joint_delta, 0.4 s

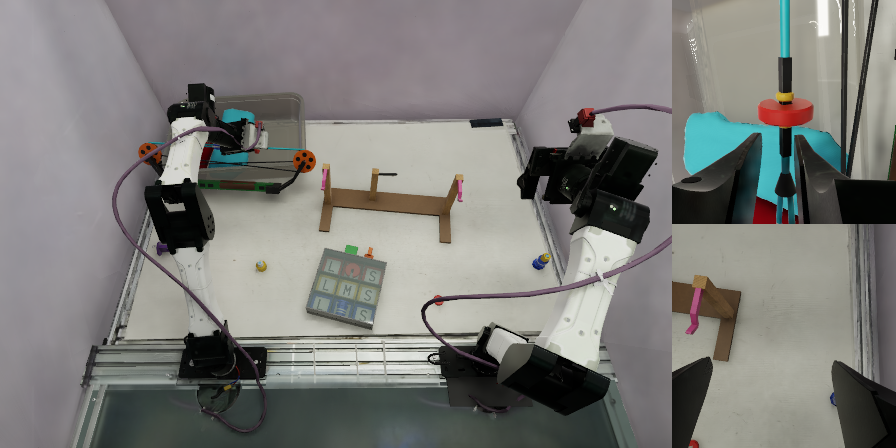R joints -27 63 79 -49 -24 -14, 291 -383 323, 86 1 -51, 1 -100 -1, 82. L joints 5 133 130 -63 37 100, 551 278 150, 38 -57 -73, -86 6 -50, 22. Camera -172 23 944, 51 2 -86, 0 -100 -2

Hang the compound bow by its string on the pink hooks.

L502505514490505506495
